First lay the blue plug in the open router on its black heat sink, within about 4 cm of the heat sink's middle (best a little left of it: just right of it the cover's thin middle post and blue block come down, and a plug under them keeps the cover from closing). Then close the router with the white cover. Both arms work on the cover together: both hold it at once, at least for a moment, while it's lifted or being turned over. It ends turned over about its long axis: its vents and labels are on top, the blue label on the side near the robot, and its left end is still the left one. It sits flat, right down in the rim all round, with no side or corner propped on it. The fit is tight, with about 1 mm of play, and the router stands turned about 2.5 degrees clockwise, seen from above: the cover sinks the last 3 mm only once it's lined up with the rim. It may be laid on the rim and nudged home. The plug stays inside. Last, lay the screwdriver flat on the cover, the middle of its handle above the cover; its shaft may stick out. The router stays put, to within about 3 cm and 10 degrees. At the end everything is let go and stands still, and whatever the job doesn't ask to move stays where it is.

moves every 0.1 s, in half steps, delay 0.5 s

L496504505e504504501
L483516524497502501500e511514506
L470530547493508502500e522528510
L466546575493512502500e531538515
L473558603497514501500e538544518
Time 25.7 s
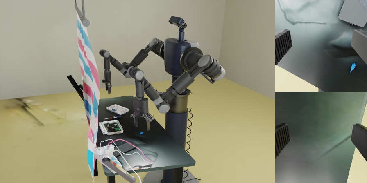C520 R437700782501600500464500593074e479668824 L509688590506600502415505553074e542664624

L484566626501516498500e541544521
L500568636503518497500e541542523
L515564635506516496500e541538523
L526550611506512494500e532528518
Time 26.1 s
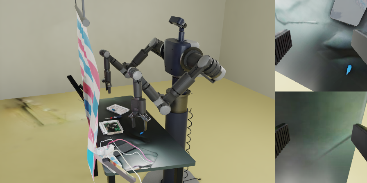C520 R437700782501600500464500593074e479668824 L503693599505600497417505556074e545669625

L521532571504508495500e521518512
L509512527e508506507
L502502507
hold
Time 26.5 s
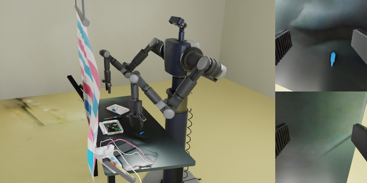C520 R437700782501600500464500593074e479668824 L501706627505600499424505565074e553676628

hold
hold
L504508506503500499486
L507516509501500498486
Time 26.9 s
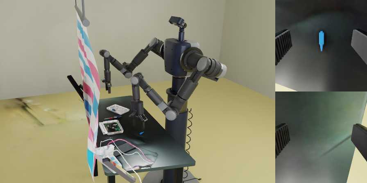C520 R437700782501600500464500593074e479668824 L504710636507600500427506568074e556680630

L509520510501500498476
L511520510501500496487e511506474
L512520509499500496481e510506467
L512522502499502497489
L509520505501500498491
L505518504
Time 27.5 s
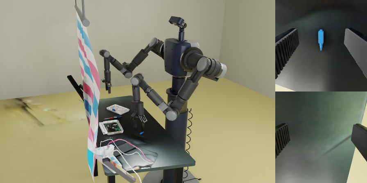C520 R437700782501600500464500593074e479668824 L505713637508600501427505568054e558681630

L504518501e506502472
L504518499e508502467
L503510492498502499473
L501502496498500499473
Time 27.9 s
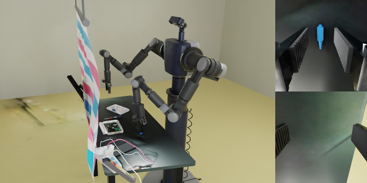C520 R437700782501600500464500593074e479668824 L507717639510599501427507568033e560682626

L498500499500500500484
hold
hold
hold
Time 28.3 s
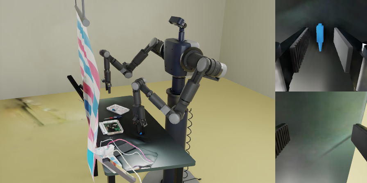C520 R437700782501600500464500593074e479668824 L507720640510599502427506568023e561683623

L500490500
L498480499
L496478501
L496478501e486488484
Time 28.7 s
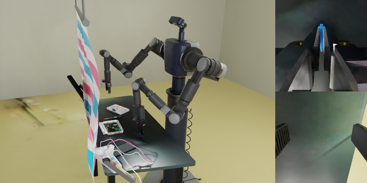C520 R437700782501600500464500593074e479668824 L507720639511599501427507568004e561682623

L497476501e486488480
L497476497
L496476499
L496476499
L496486501e490490486
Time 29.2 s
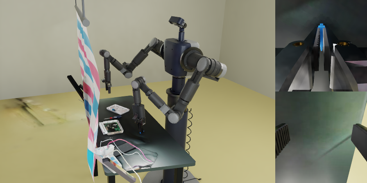C520 R437700782501600500464500593074e479668824 L508717640511599502427507568004e559681623

L497496501e495494485
hold
hold
hold
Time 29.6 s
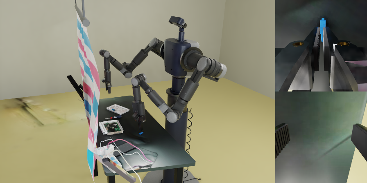C520 R437700782501600500464500593074e479668824 L508712639511599501428508569004e557679621

L498506499500502500508
L498512499500502500508
L499512497500502500507
L498512499500502500512e504498478
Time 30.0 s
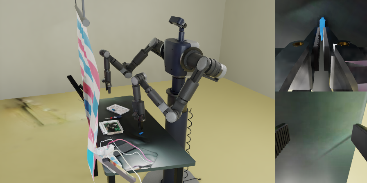C520 R437700782501600500464500593074e479668824 L507711639511599501427507568004e556678619

L501514498500502500511e504498476
L502514494498504499508
L501508498
L501508498500500500506
L501510498500500500506
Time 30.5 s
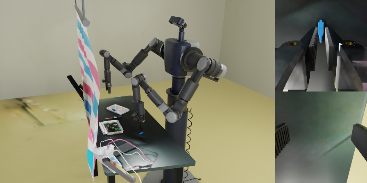C520 R437700782501600500464500593074e479668824 L507714639511599501428507569016e557678617

L501508498500502500505
L500506500e502498484
L502506501e500496483
L501506496
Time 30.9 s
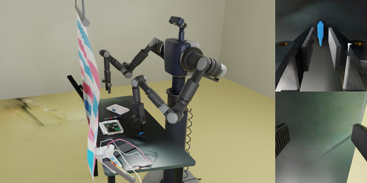C520 R437700782501600500464500593074e479668824 L506715639510599501429507570020e557678615

L501506498
L500504500
L500504500
L500504500
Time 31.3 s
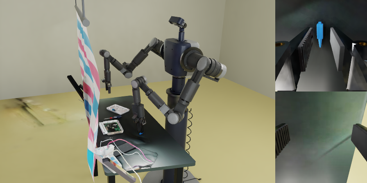C520 R437700782501600500464500593074e479668824 L507717639511599501430507571024e558679613

L500504500
L500506500
L502506501
L503504499
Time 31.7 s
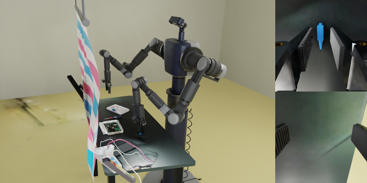C520 R437700782501600500464500593074e479668824 L507718639510599501430507571024e558679612

L500504500e500498487
L500506500e500498487
L503506497
hold
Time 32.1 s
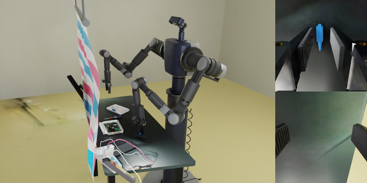C520 R437700782501600500464500593074e479668824 L507719639510599501430507571024e559679612

L500502500500500500482
L500500500500500500482
L500500500500500500489
hold
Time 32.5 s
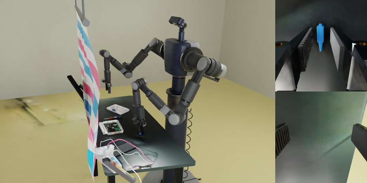C520 R437700782501600500464500593074e479668824 L507720639511599501430507571024e559679611

hold
hold
hold
hold
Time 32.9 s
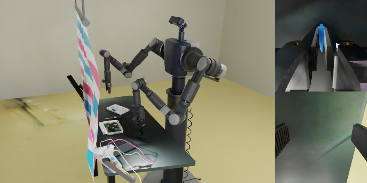C520 R437700782501600500464500593074e479668824 L507720639510599501430507571007e559679611

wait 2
L500490500
L498482499
L497478501
L497478501
L496478501
L497478501
L497478503
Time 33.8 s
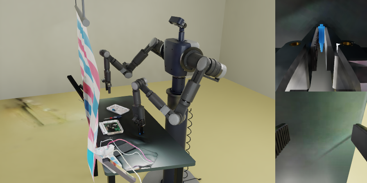C520 R437700782501600500464500593074e479668824 L507718638511599500430508571007e559678611

L497478501
L497486501
L497494501
hold
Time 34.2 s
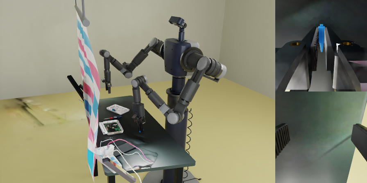C520 R437700782501600500464500593074e479668824 L507714638511599500430508571007e557677611

hold
hold
L492500504500502500500e496496501
L469502510502508501500e482486502
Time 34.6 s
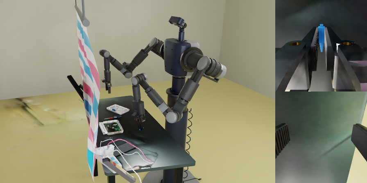C520 R437700782501600500464500593074e479668824 L507712639511599500430507571007e555676612

L442502519504516501500e466472507
L418502528503520503500e452460510
L401500528502524505500e442448513
L393500525501526504500e438436514
L389496524500526506500e434430517
L389494517500526506500e438426518
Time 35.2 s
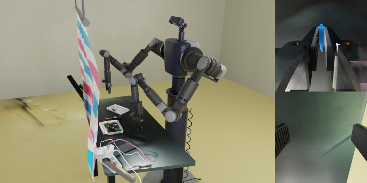C520 R437700782501600500464500593074e479668824 L501712641510599501435506576007e551672613

L396492511500526506500e444424520
L407488505497522508500e451428518
L423488500495516507500e462438516
L444490495496514505500e472452513
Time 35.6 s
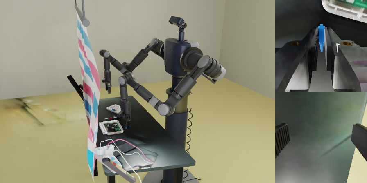C520 R437700782501600500464500593074e479668824 L478713647506600502451501587007e540661615

L468492495499508504500e484472509
L488494498e494488504
hold
hold
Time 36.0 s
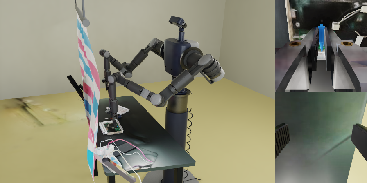C520 R437700782501600500464500593074e479668824 L458712648502600500466500594007e530649619

hold
hold
R498502487497494497500e499500491
R499510451492478493500e497500467
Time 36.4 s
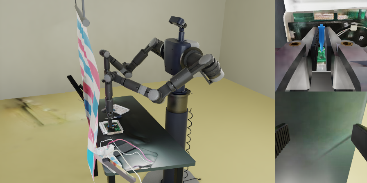C520 R437700782501600500464500593074e479668823 L454711648500600500470500595007e527644620

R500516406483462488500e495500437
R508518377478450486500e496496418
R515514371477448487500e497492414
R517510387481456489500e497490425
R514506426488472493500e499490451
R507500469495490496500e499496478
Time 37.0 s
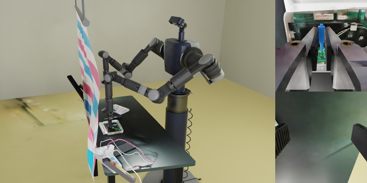C520 R436703769508599493446511583074e479667815 L454711648500600500470500595007e527644620

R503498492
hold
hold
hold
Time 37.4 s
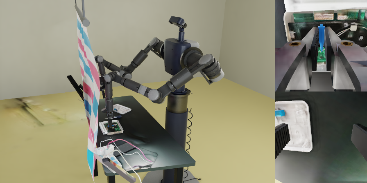C520 R439705751518597485427523564074e478666804 L454711648500600500470500595007e527644620

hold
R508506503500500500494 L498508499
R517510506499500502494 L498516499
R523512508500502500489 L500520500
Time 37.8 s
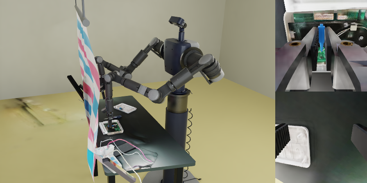C520 R439705750518597485427524563074e478666802 L454711648500600500470500595007e527644620

R522512510500502500494 L500520500e497488484
R523512508500500500490 L500522500e496484482
R522512510502500501494 L499518491
R520512509500500500489 L500510494498500499511
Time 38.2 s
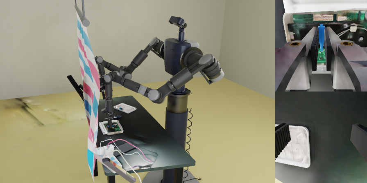C520 R440706750518597484426524563068e479667803 L453712648500600500470500595007e527644619

R521512507500500500494 L501504498501500498511
R522512510501502498490 L500490500500500500512
R522512510501502498494 L501478498500500500507
R522512510500500500490 L500474500502500501508e495482483
